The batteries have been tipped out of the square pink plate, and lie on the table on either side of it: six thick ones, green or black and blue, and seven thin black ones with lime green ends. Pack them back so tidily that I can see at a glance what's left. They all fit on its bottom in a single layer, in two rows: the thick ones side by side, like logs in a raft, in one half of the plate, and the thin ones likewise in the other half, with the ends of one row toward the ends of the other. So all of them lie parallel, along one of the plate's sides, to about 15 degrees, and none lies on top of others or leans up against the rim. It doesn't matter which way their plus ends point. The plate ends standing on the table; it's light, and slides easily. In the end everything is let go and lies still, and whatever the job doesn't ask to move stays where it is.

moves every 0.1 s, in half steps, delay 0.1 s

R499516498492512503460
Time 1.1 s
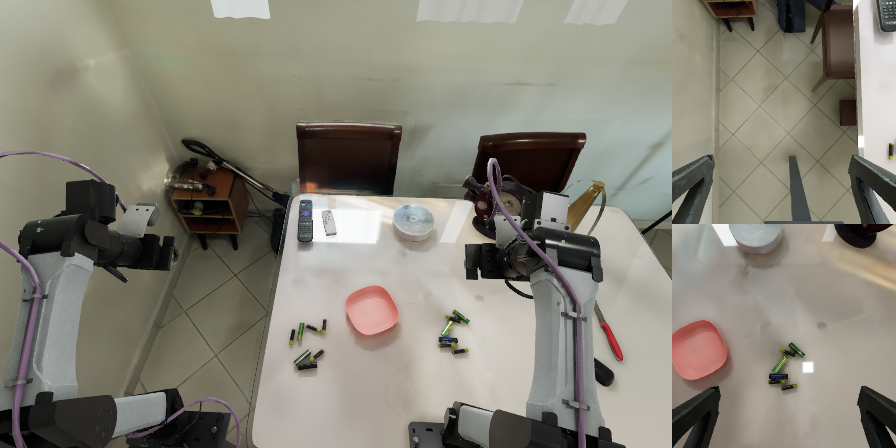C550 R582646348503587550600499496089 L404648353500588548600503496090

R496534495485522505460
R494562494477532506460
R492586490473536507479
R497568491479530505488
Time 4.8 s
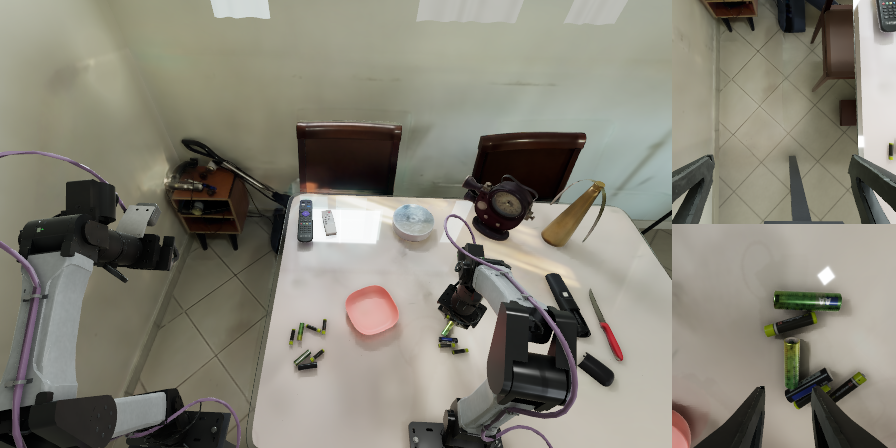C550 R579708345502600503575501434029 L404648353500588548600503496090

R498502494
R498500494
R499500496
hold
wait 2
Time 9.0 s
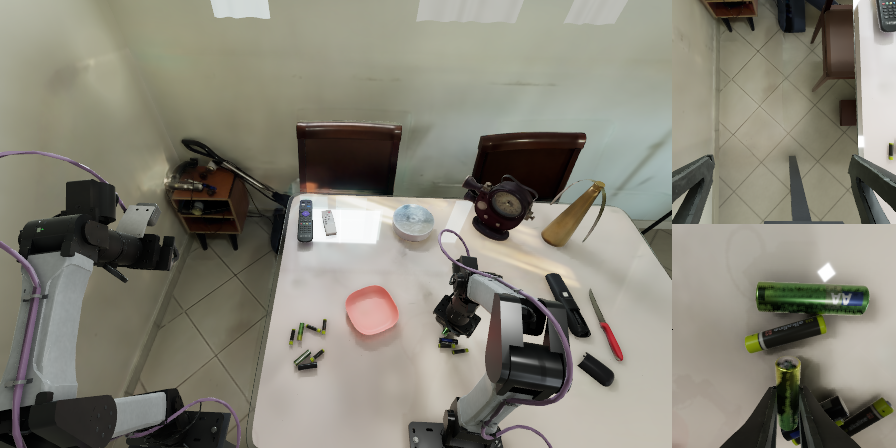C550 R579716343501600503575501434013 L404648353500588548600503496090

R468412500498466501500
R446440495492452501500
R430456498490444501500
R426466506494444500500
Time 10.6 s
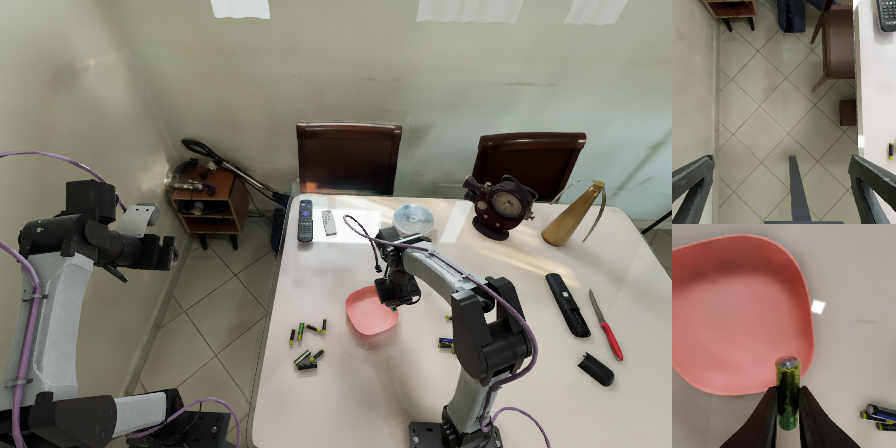C550 R539703353500600501597500524013 L404648353500588548600503496090

R471498508497462499500
R482506504497474499500
R492508503500486500500
R497512503500492500500
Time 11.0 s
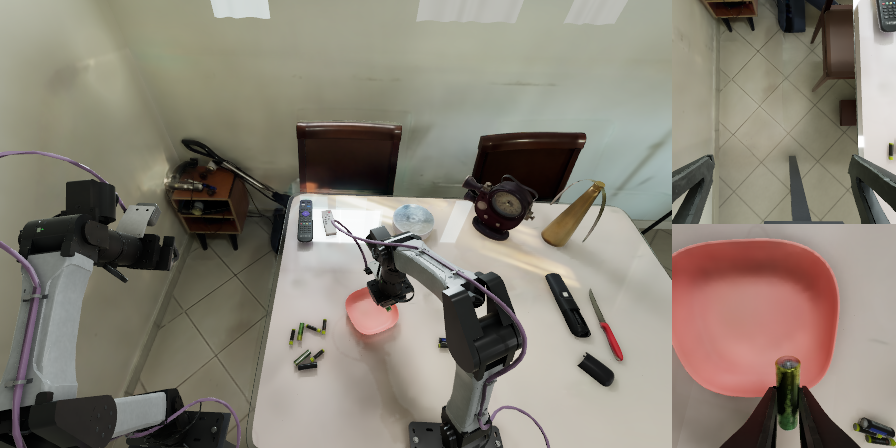C550 R535704354500600499593500538013 L404648353500588548600503496090

R497516503
R501520502
R505520503498498501500
R508518506500500500500
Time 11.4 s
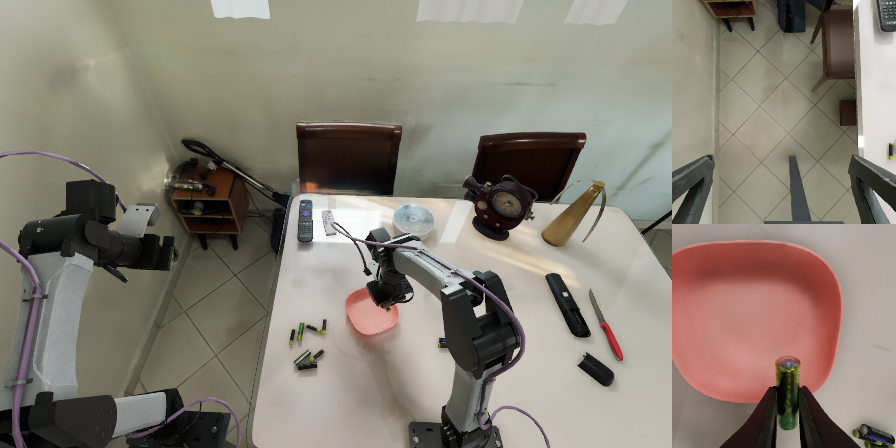C550 R535705354500600500592500539013 L404648353500588548600503496090

R506512504
R505508503
R503506503
R504504501
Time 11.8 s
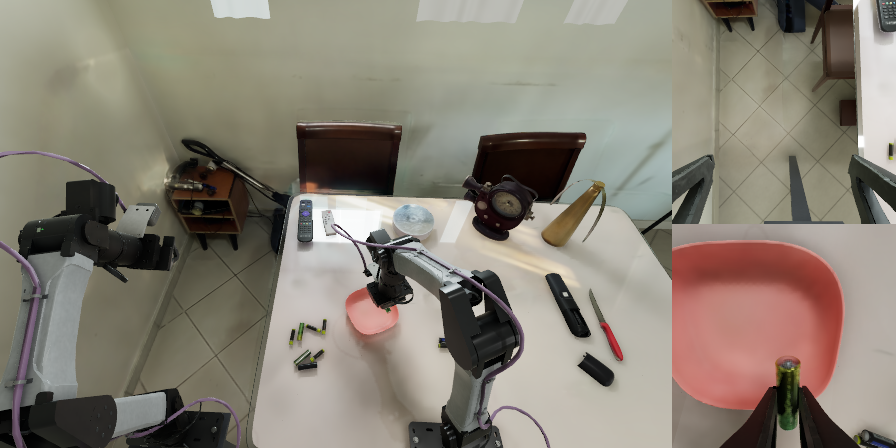C550 R535707355500600500592500539013 L404648353500588548600503496090

R504504501
R504504501
R504504501
hold
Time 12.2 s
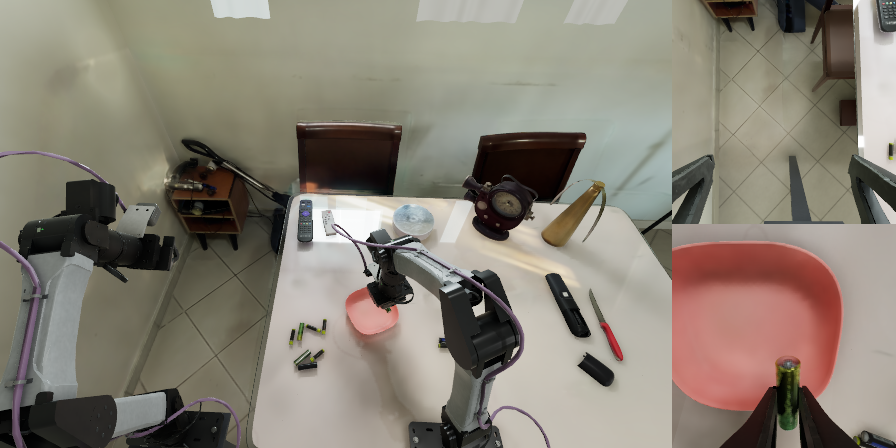C550 R536707355500600500592500540013 L404648353500588548600503496090

hold
hold
hold
R503516497498500501500
R506528494
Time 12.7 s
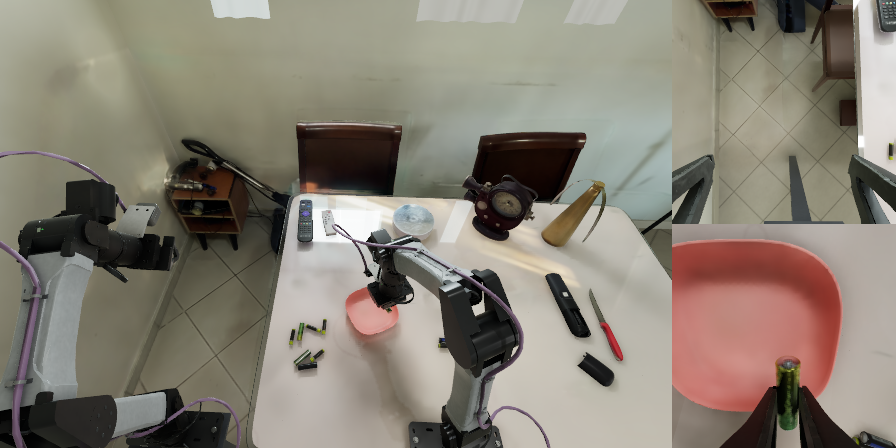C550 R536708355500600500592500540013 L404648353500588548600503496090

R510536492
R505528496
R499522504
R496516508
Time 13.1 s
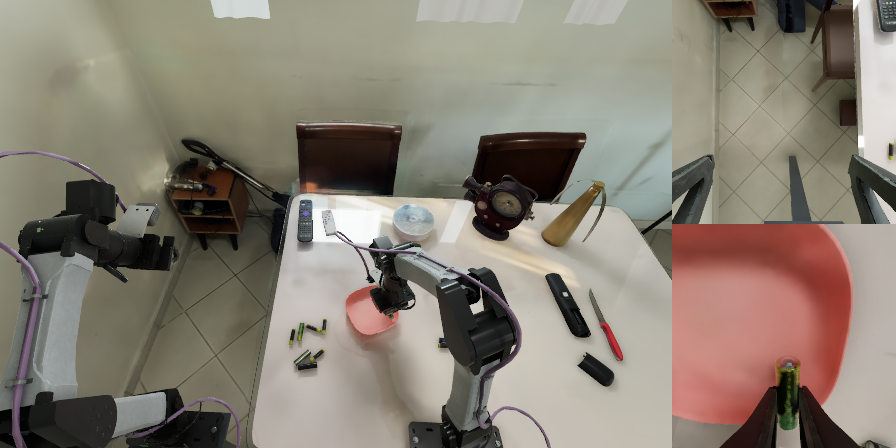C550 R538713353501600497592500540013 L404648353500588548600503496090

R496518506
R497518503
R497514503
R497512503
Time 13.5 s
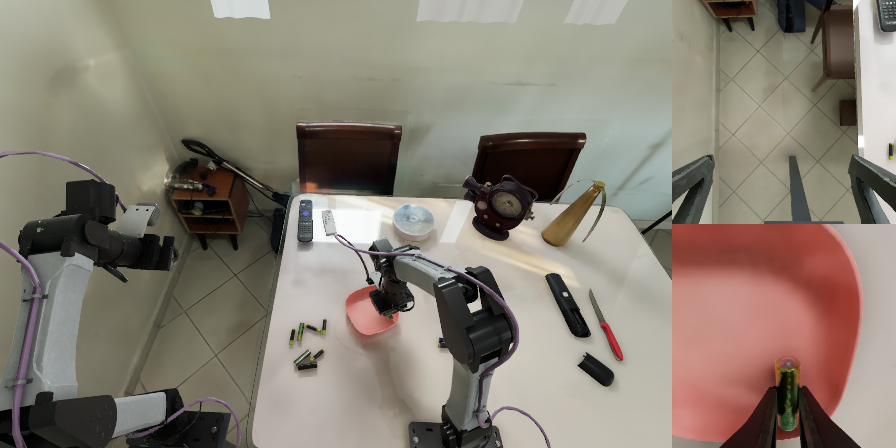C550 R538716353500600498592500540013 L404648353500588548600503496090

R497514503
R497510503
R497506503
R497502503
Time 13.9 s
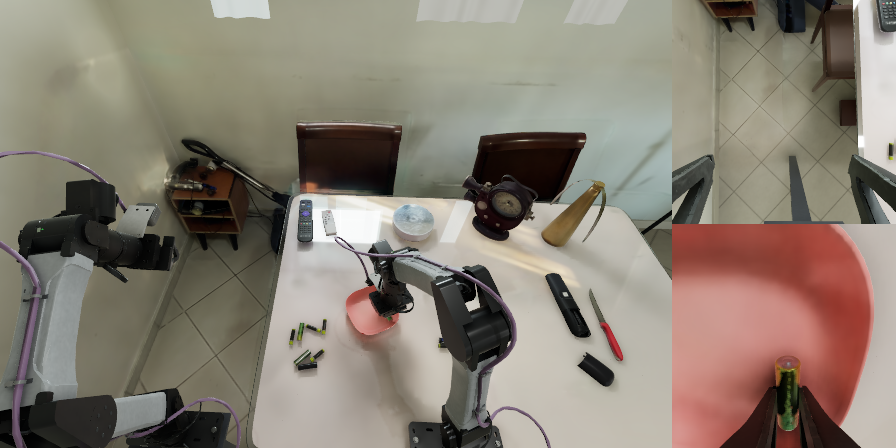C550 R538718354500600499592500540013 L404648353500588548600503496090

hold
hold
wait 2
R498500501498500501514
hold
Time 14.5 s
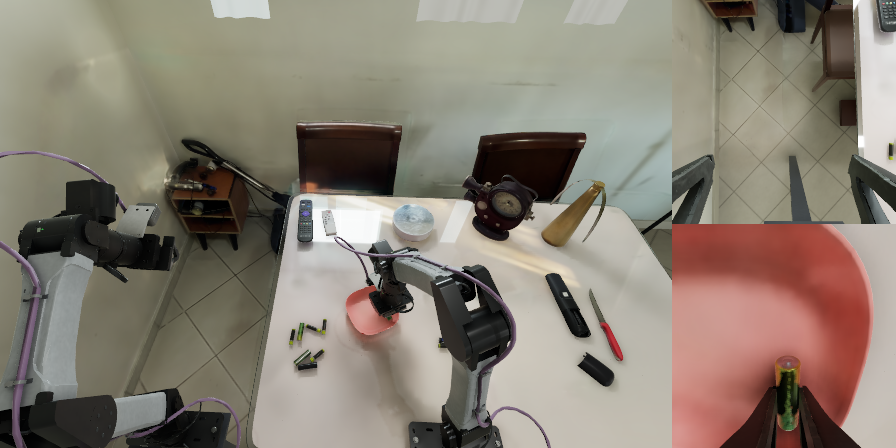C550 R538718354500600499592500540013 L404648353500588548600503496090

hold
R499496503501500502490
R499496503501500502490
R499496503500500500495
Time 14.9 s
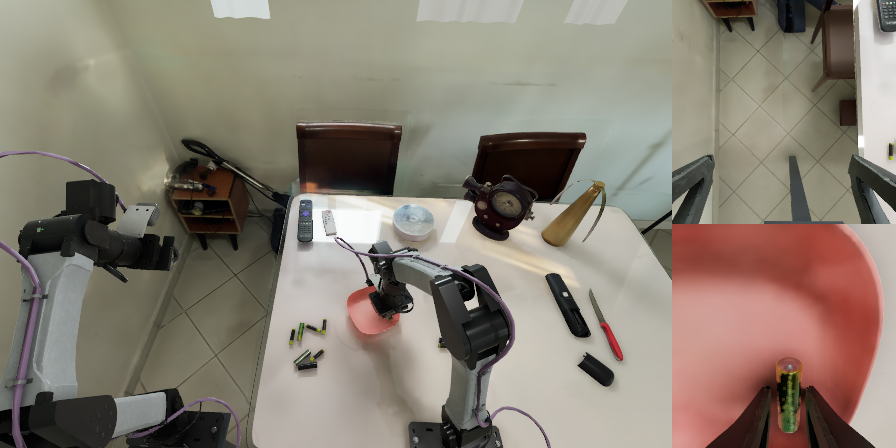C550 R538719354500600498592500540019 L404648353500588548600503496090

R498496501
R496496501
hold
R496480506503500501500
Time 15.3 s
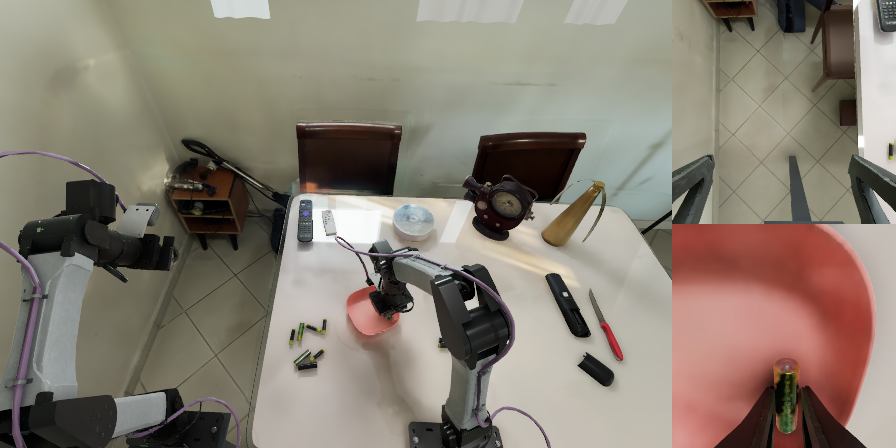C550 R538718354500600498592500540017 L404648353500588548600503496090

R493464511505500503500
R494436508505500503500
R498410501
R483408480501514502500
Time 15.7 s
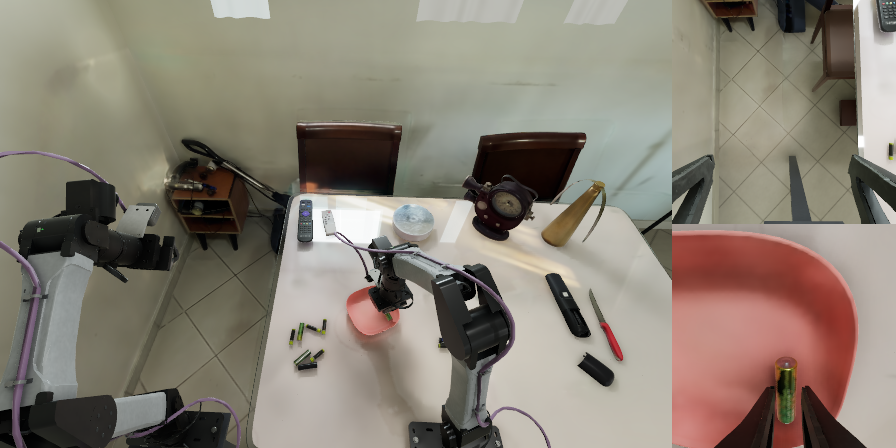C550 R537715356500600499592500540017 L404648353500588548600503496090

R466416463498530501500
R445444449496542501500
R427468440496548501500
R439478451499542503500
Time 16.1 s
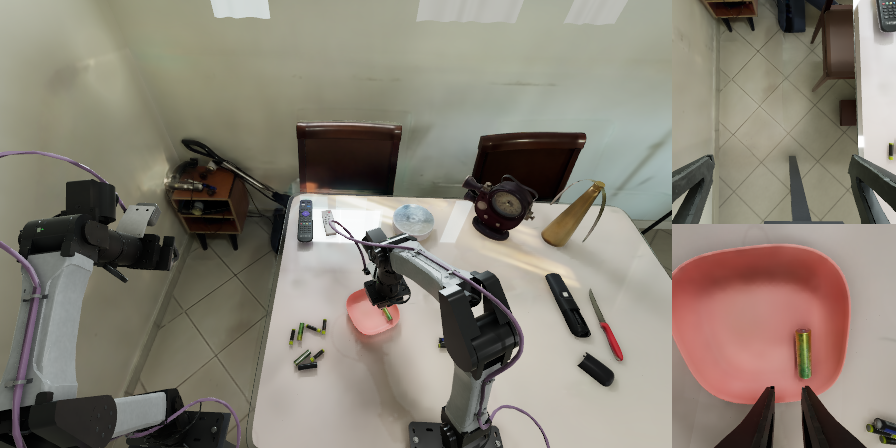C550 R532705352500600499595500530017 L404648353500588548600503496090

R437480458501546504506
R433480459503550503506
R442480467505544503500
R433480464506544504500
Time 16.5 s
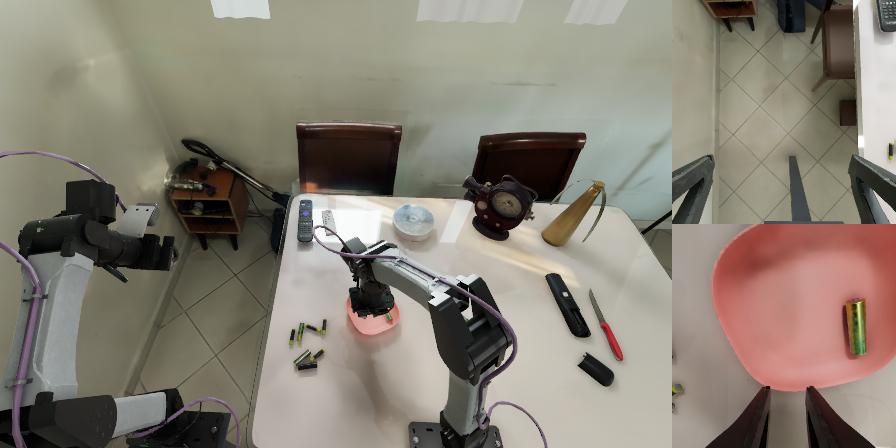C550 R522705346501600497599499512022 L404648353500588548600503496090

R429480465506548504500
R440480472506542504500
R432482468506544504500
R431488464503548503500
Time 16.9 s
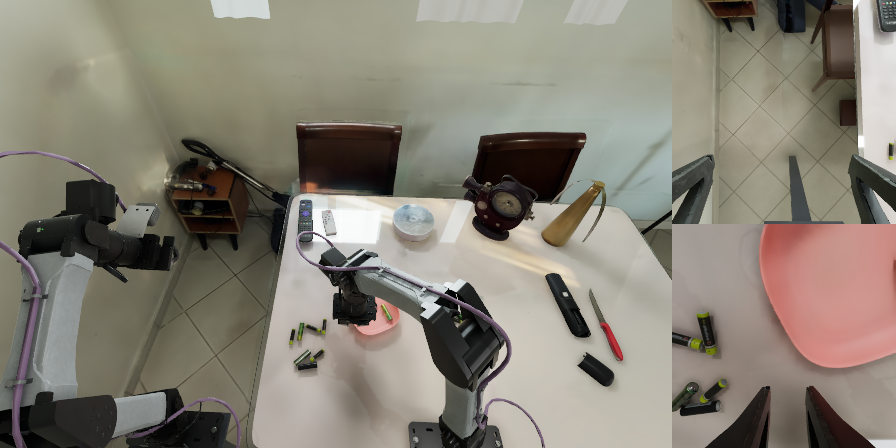C550 R512704340500600498600500495022 L404648353500588548600503496090

R441492469503542501500
R435496465500544500500
R434502461499548498500
R444502466499544498500
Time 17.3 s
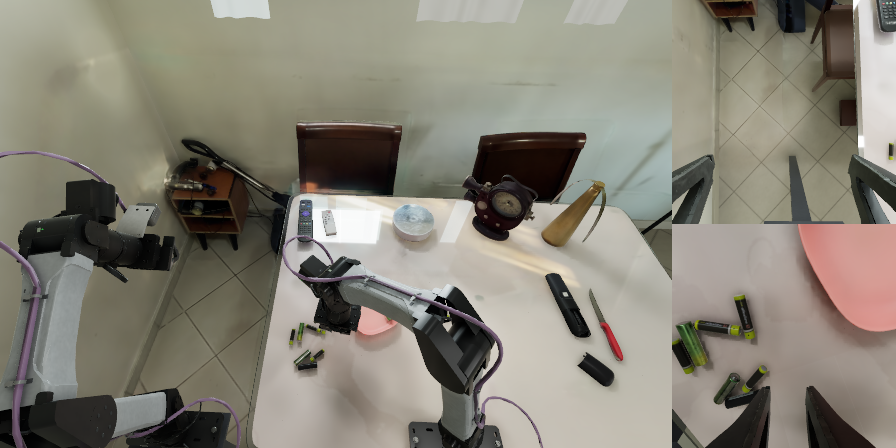C550 R501702335498600500597502477022 L404648353500588548600503496090

R440500461499544498500
R438498462499548498500
R447498467501542497500
R442500460501544497500
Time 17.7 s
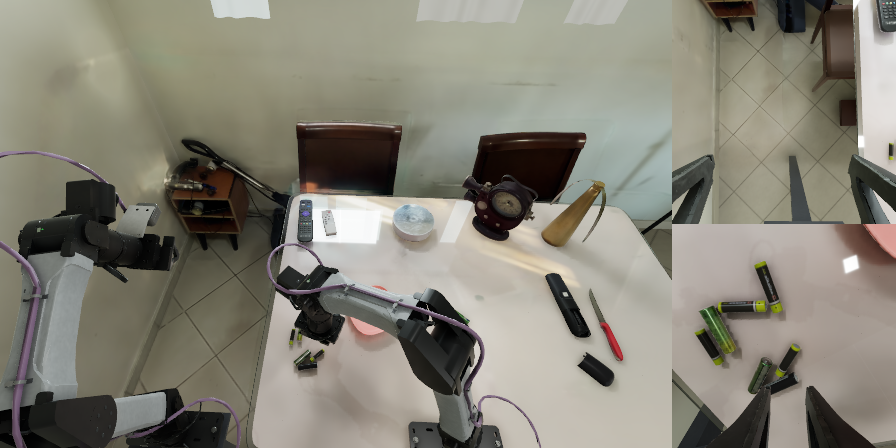C550 R491702329498600500591502459022 L404648353500588548600503496090

R446502459499544496500
R451502466501542496500
R456506469501544496500
R467508471500544494500
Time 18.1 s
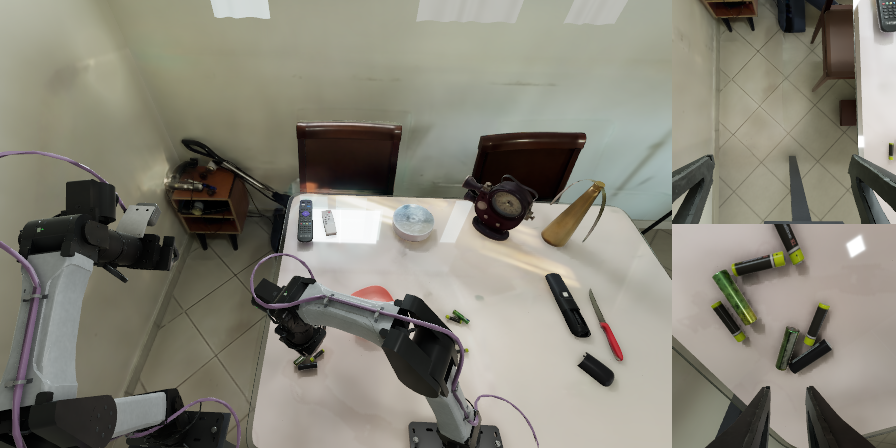C550 R480702324498600500583502444022 L404648353500588548600503496090

R475508477500542494500
R489516487501530496500
R502520493503520495500
R506524498503512495500
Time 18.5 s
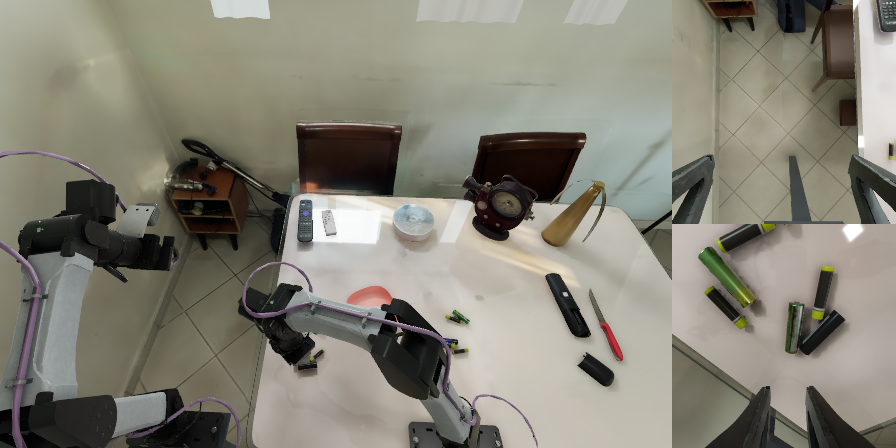C550 R476703321499600500573501431022 L404648353500588548600503496090

R506528498503508495500
R509530503503506495500
R513530506503506495500
R514528510503506495500
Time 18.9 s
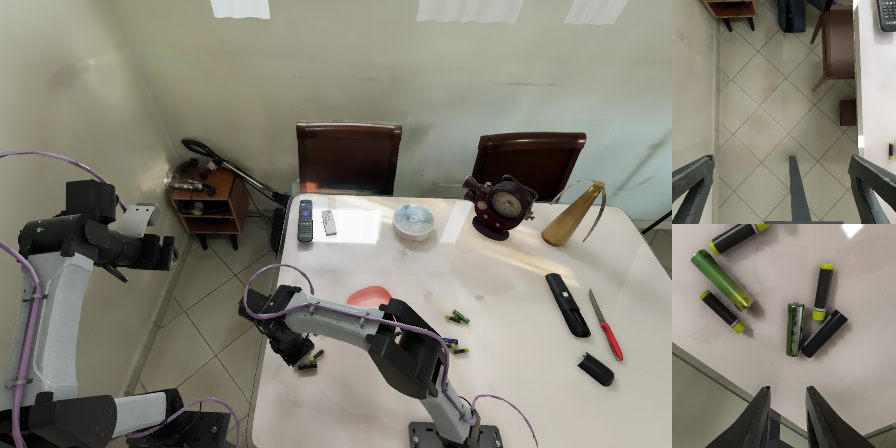C550 R476705321499600500570501429022 L404648353500588548600503496090

R511524507503504495500
R513520506503504495500
R513516506503504495500
R512514504503504495500
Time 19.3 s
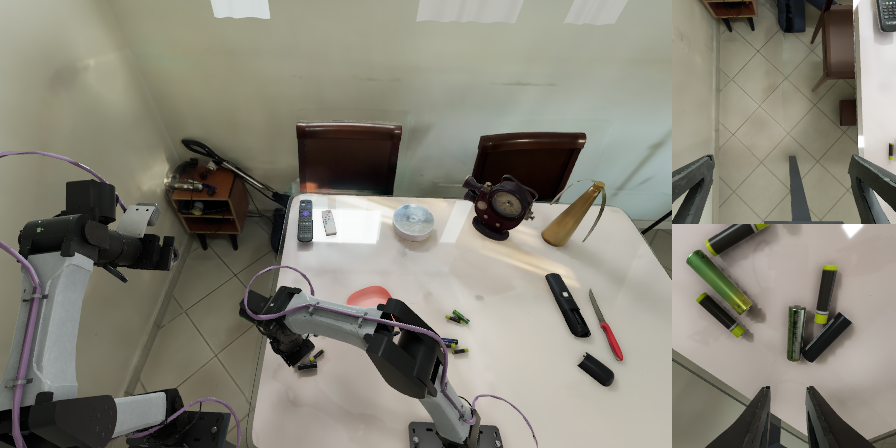C550 R476707321499600500570501429022 L404648353500588548600503496090

R512514504503504495500
R512514504503504495500
R512512504
R508508506
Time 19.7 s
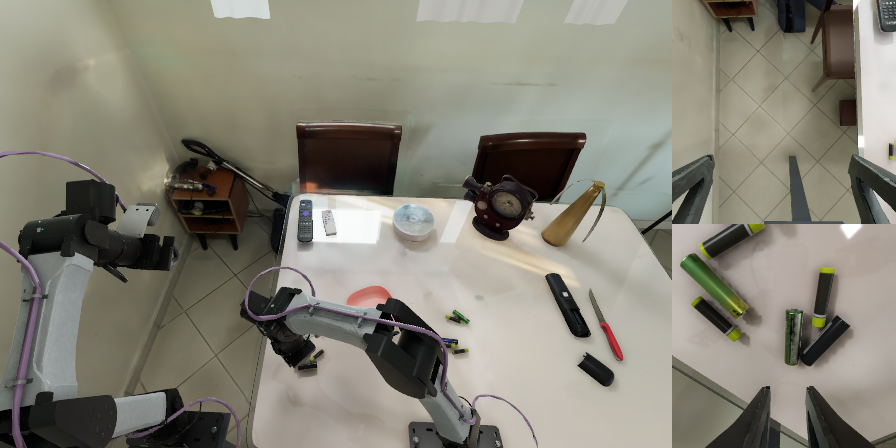C550 R477708321500600500569500428022 L404648353500588548600503496090

R504504505
hold
hold
hold
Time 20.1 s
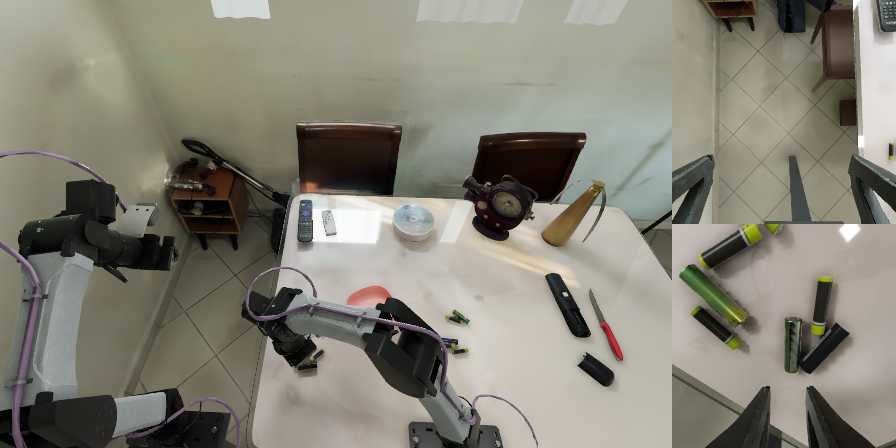C550 R477708322501600501569500427022 L404648353500588548600503496090

hold
R511514507500502500500
R519524513501506502500
R520522514
R506516513502504506500
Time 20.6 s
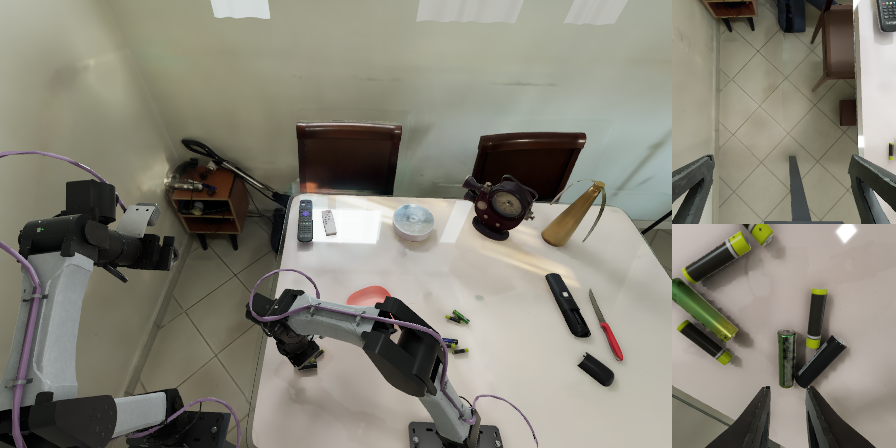C550 R480712322503600500567498426022 L404648353500588548600503496090

R488510508503500508500
R487510504503498508500
R488512502502498506500
R492514501
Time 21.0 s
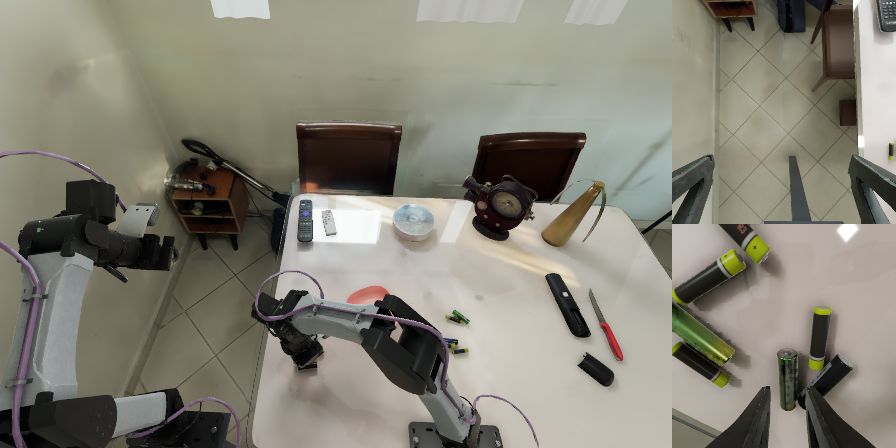C550 R481715324501600501566500425022 L404648353500588548600503496090

R494514500
R494516500
R495516497
R495514497
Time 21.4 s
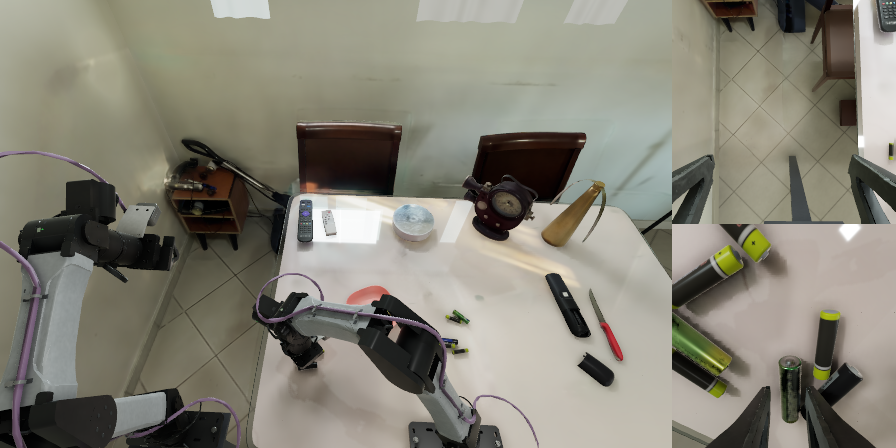C550 R480717324501600501566500425022 L404648353500588548600503496090

R495508497
R496502499
R496498499
R495498497
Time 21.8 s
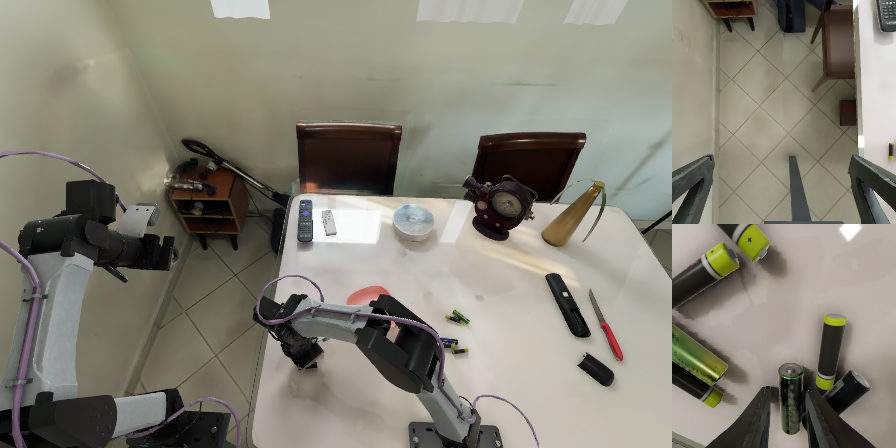C550 R480719324500600501566501425022 L404648353500588548600503496090

R497498497
R497498497
R497498497
R497498497
R497498497
hold
R497498499500500500487
R498498501500500500487
R498498501500500500493
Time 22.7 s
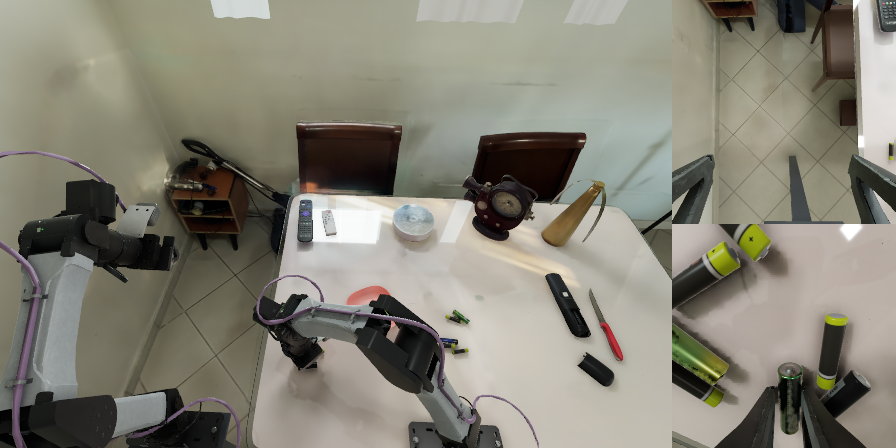C550 R480719324500600501566501425015 L404648353500588548600503496090

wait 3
R494478502501500504505
R489460506503500508500
R491428505503500508500
R492400503503500508500
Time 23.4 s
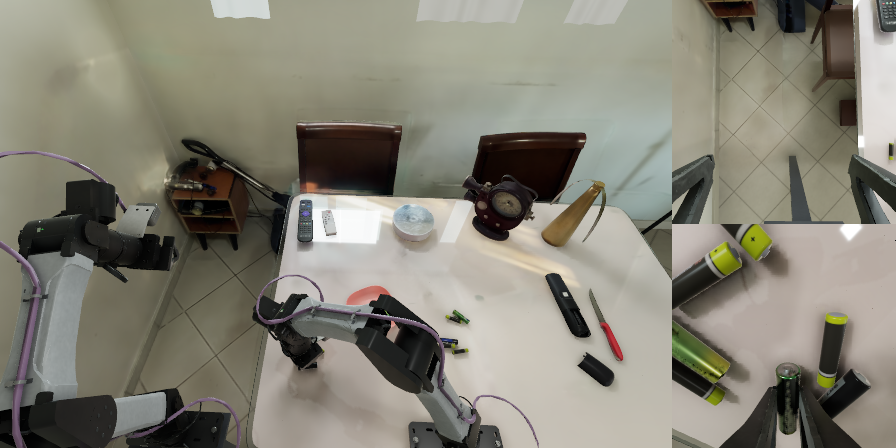C550 R480719324500600501566501425013 L404648353500588548600503496090

R515398506501484504500
R539406510500468500500
R566426520499454498500
R583440533499448498500
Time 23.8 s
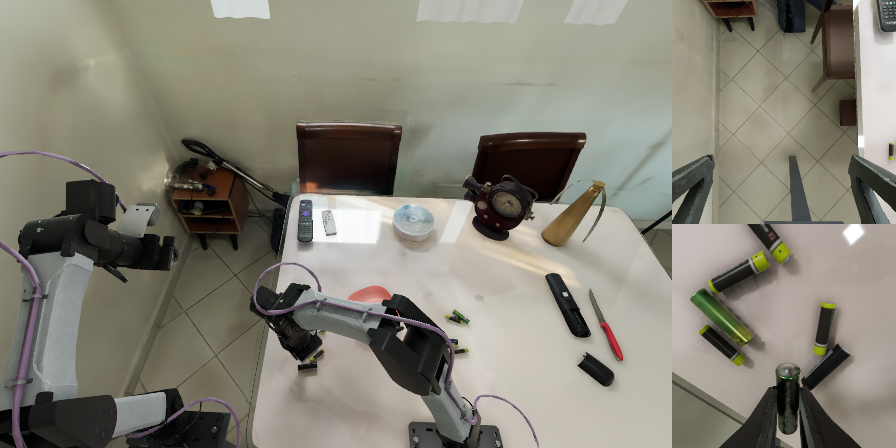C550 R481708326500600502572501431013 L404648353500588548600503496090

R563456525500458500500
R564468521501456502500
R565478523503450501500
R577482529503444503500
